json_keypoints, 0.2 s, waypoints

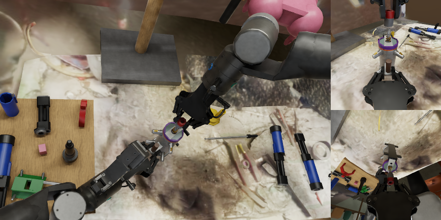R 389 -31 179, -15 17 -97, -66 -75 -3, 19. L 362 9 58, 56 -79 -25, -82 -57 -1, 18. Camera 154 193 707, 43 -30 -85, -11 -95 28
{"right": {"points": [407.7, -51.4, 295.5, 401.9, -16.6, 179.2, 376.4, -45.7, 178.1]}, "left": {"points": [295.1, 103.8, 88.3, 346.3, -2.1, 58.2, 377.4, 19.6, 58.4]}}

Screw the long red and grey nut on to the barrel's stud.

{"right": {"points": [407.2, -51.4, 284.6, 395.0, -24.0, 168.0, 381.9, -39.1, 167.6]}, "left": {"points": [295.1, 103.9, 88.3, 353.7, 3.0, 58.3, 370.1, 14.5, 58.4]}}
